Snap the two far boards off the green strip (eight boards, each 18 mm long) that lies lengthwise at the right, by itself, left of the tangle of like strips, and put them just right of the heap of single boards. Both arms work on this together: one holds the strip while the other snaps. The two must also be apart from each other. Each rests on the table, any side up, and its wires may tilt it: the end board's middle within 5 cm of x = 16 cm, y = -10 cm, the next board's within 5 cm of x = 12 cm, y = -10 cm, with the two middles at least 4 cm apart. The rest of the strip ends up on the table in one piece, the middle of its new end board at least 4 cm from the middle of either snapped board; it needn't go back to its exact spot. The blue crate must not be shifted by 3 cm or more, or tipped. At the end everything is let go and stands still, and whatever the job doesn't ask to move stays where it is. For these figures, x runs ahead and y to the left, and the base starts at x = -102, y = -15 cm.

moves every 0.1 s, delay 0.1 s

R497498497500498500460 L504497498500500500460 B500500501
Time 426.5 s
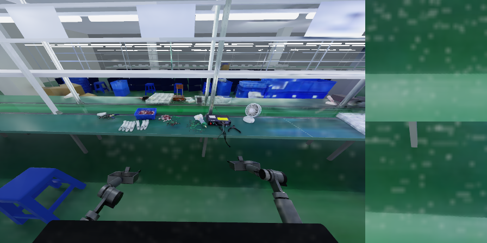C532 R602677381503567574600497499093e602637254 L404691372501566575600503496092e396640242 E500532

R492495496499497501460 L507493498499500500460
R486490491498493500460 L515488495498501500460
R481485486498489499460 L522483492497502500471
R474480480498485499471 L530476488496502500484
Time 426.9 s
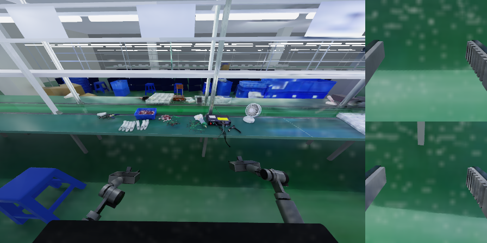C532 R597674378497569573600496507050e604637253 L408688370501568573600503495051e399640242 E500532

R469477476497483498485 L537472486495502500494
R464472471496480498494 L545467483494502499500
R461470467496477498500 L549464480494503499500
R458466464495474497500 L553460479493503500500
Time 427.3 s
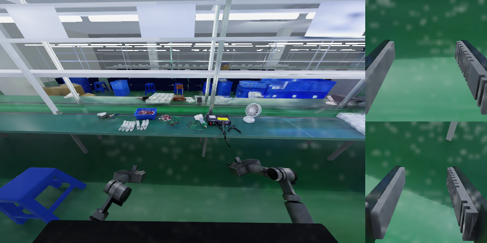C532 R584665366481573566594493535029e610636253 L425676362504574567600503491042e409640244 E500532

R455464462495473496500 L556458477492503500500
R454462461495473497500 L558455478493503500500
R452462460495472497500 L560454477493504500500
R453462461495472496500 L559455476493504500500
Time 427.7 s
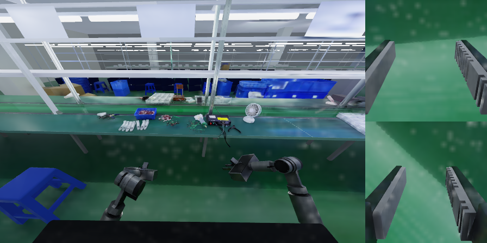C532 R565651350462579548572493569028e614632262 L449659351506581558599503486042e428637252 E500532

R454462461495472496500 L558456477493503500500
R456463462495473497500 L555458478493503500500
R458465464496475497500 L552460479493503500500
R463469469497478497500 L545465482494503500500e527472526
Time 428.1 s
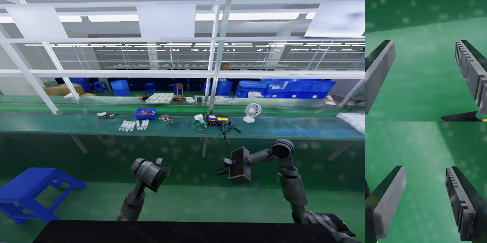C532 R547637333453585524539495592028e609626280 L472642340508587548598501481041e447627262 E500532

R479483484498488499500e483488520 L524480491497502499500e504487524
R493493496499497501500e495496506 L506493499e492499515
R499498500e499499501 Le490502511
R486488488499491499500 L516487493498501501500
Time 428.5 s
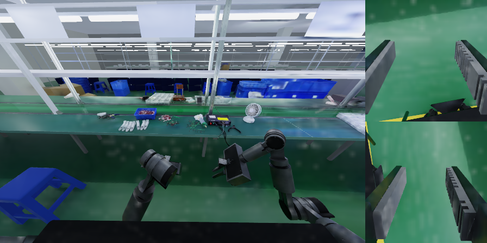C532 R539631327452586515525497597028e602621288 L481635337509589544598500480041e452621269 E500532

R486488488499491499500 L516488493
R493493496500497500500 L507494499
R499498500
R499498499
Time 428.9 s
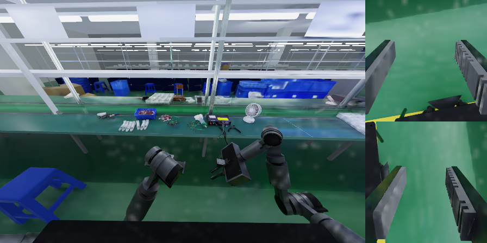C532 R536628325452587511517498598028e599619291 L485631335509590543598500478041e454618271 E500532

R499498499
R499498500
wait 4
L501499500e498500502
L505496500501501498500e495500507
L510494501501502497500e491499514
L513492500500502497500e487496522
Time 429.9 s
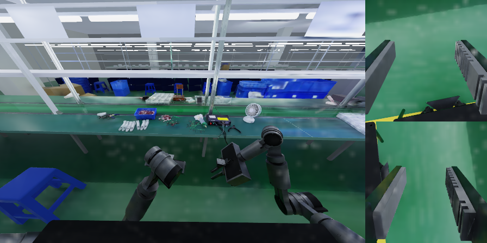C532 R536628325452587511518498598028e599619291 L487631335511590543598499478041e453618273 E500532

L512491499e484494528
L509492498500502499500e481492530
L505494497e480490531
L499496496499501502500e480487530
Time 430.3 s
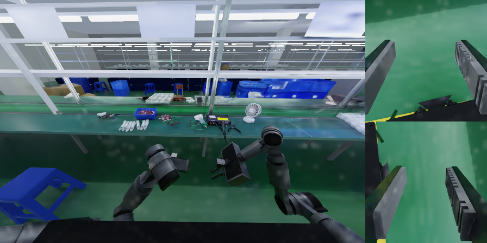C532 R536628325452587511518498598028e599619291 L492627334515589542597495476041e446615286 E500532

L494497497498500503500e483485528
L493497497498499503500e485485524
L492498498499499504500e488488519
L494499499e493492511
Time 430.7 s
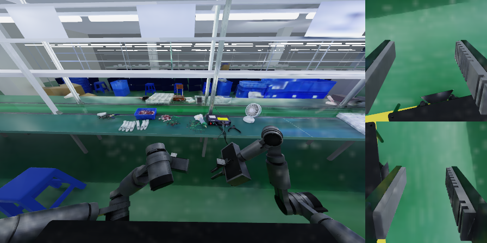C532 R536628325452587511518498598028e599619291 L490627332511591540597498477041e440611295 E500532

L498499500e497497504
hold
hold
hold
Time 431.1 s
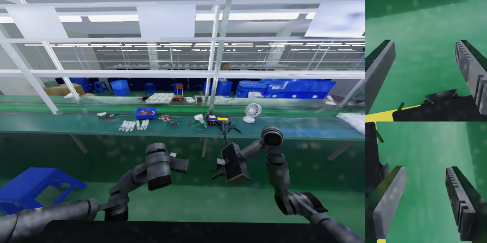C532 R536628325452587511518498598028e599619291 L489626332510591540597500477041e439609297 E500532

hold
B505499500
B510498500
B514497500
B517496500
B518495500
B518495500
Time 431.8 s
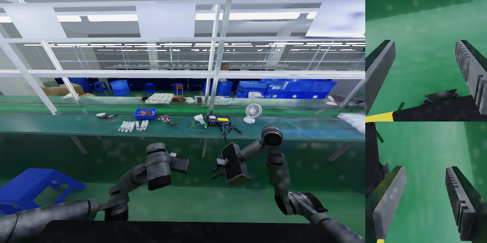C532 R536629324452587510517498599028e600620291 L489627331509591540598500478041e439610296 E500532

B518495500
B518495500
B518495500
B518495500
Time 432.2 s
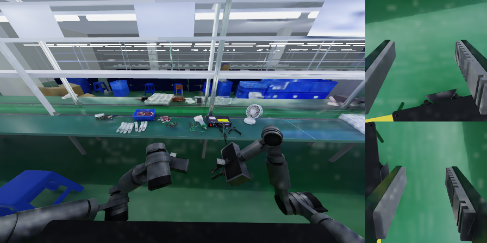C533 R537628323452587510517498599028e600619290 L490626330509591540598500478041e440609295 E500532

B518495500
B518495500
B518496500
B518496500
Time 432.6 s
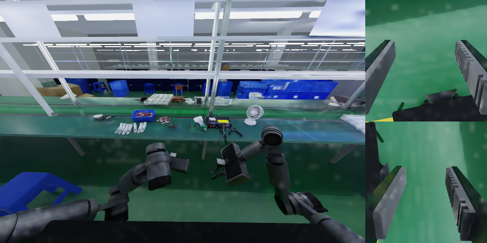C533 R533630325452587510517498599028e596621292 L485628332509591540598500478041e436611297 E500532

B518496500
B518495500
B518495500
B518495500
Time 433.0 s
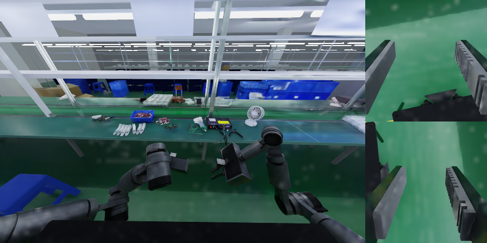C532 R537627324452587510516498599028e600618292 L489625331509591540598500479041e440608296 E500532

B518495500
B518495500
B518495500
B518495500
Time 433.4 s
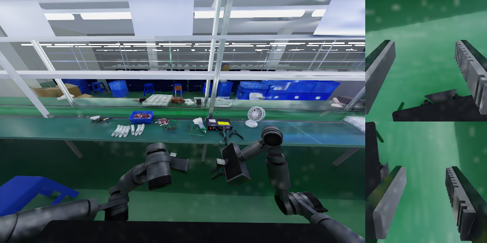C532 R539628324452587510517498599028e602619291 L491626332510591540597500478041e442609296 E500532

B518495500
B519495500
B519495500
B519495500
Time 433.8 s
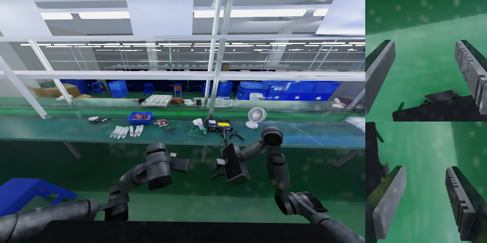C532 R537627323452587510516498599028e601618291 L490625330509591540598500478041e440607295 E500532

B518495500
B518496500
B518496500
B518496500
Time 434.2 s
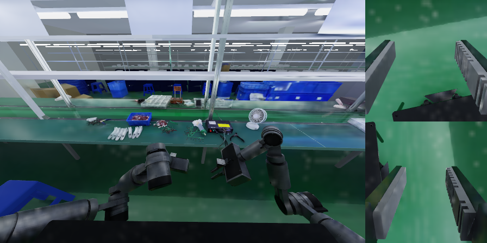C533 R538631323452587510517498599028e601621290 L490629330509591540598500478041e440611295 E500532

B518495500
B518495500
B518495500
B518495500
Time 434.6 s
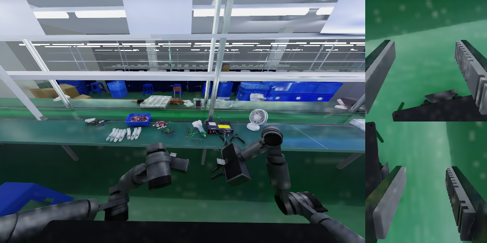C532 R536627322452587510517498599028e599618289 L488625329509591540598500478041e439608294 E500532

B518495500
B518495500
B518495500
B518495500
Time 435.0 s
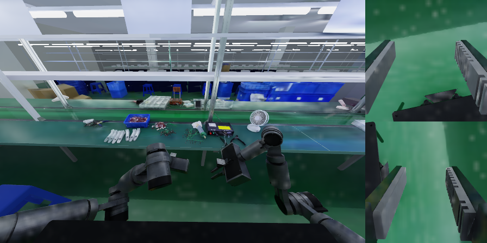C533 R538630324452587510517498599028e602621291 L491628331509591540598500478041e441610296 E500532

B518495500
B518495500
B518495500
B518496500
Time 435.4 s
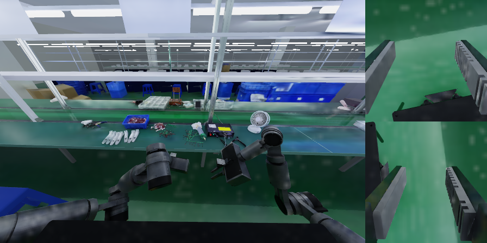C533 R539629325452587510516498599028e602620292 L491627332509591540598500478041e442610296 E500532

B518496500
B518496500
B518495500
B518495500
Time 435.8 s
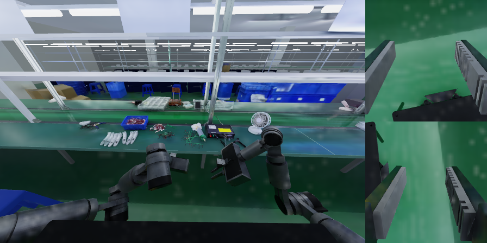C533 R539628326452587510517498599028e602619293 L491626333509591540598500478041e441609297 E500532

B518495500
B518495500
B519495500
B519495500
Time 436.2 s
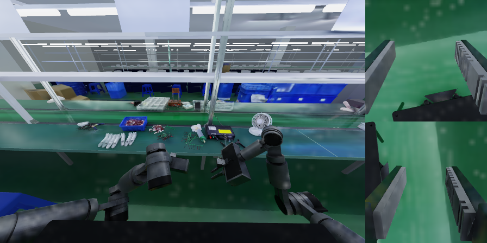C533 R538629323452587510516498599028e602620290 L491627330509591540598500478041e441609294 E500532

B519495500
B518495500
B518495500
B518495500
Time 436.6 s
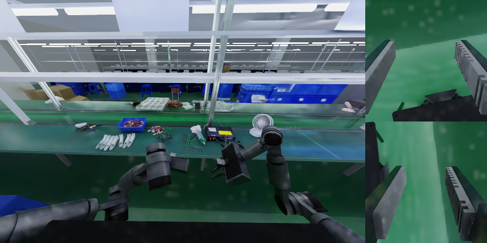C533 R537628326452587510516498599028e600618294 L489626333509591540598500479041e440608297 E500532

B518496500
B518496500
B518495500
B518495500
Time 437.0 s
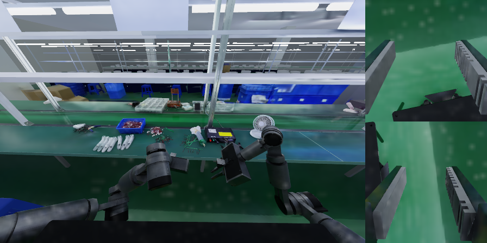C532 R539628324452587510517498599028e602619291 L491626331509591540598500478041e442608296 E500532

B518495500
B518495500
B518495500
B518495500
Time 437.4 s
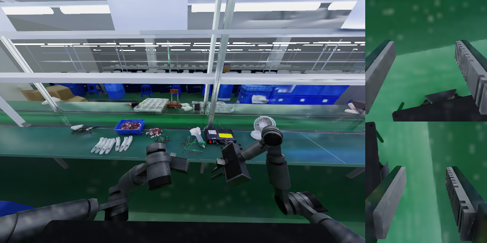C533 R537629327452587510517498599028e601620294 L490627334509591540598500478041e440609299 E500532

B518495500
B518495500
B518495500
B518496500
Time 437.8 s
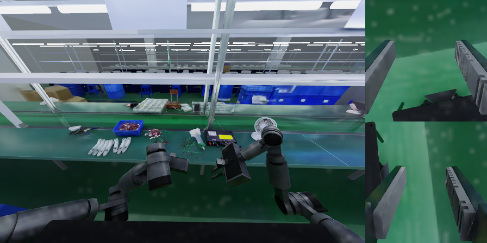C533 R538631324452587510517498599028e602622291 L491629331509591540598500478041e441611295 E500532

B518496500
B518496500
B518495500
B518495500
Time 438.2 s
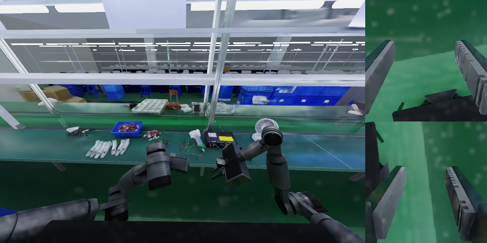C532 R535624322452587510516498599028e598615290 L487622329509591540598500478041e438605294 E500532

B519495500
B519495500
B519495500
B518495500
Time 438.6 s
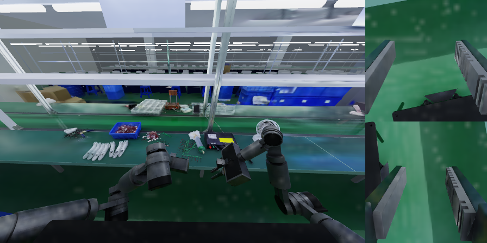C532 R541630323452587511517498598028e604621290 L493628331510591540597500477041e443610296 E500532

B518495500
B518495500
B518495500
B518495500
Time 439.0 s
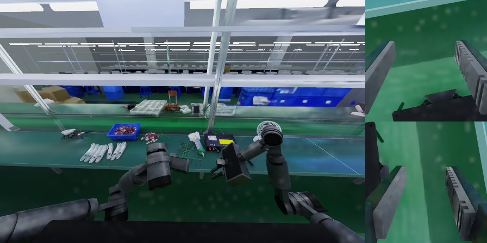C532 R539627325452587510517498599028e603617292 L492625333509591540598500478041e442607297 E500532

B518495500
B518496500
B518496500
B518496500
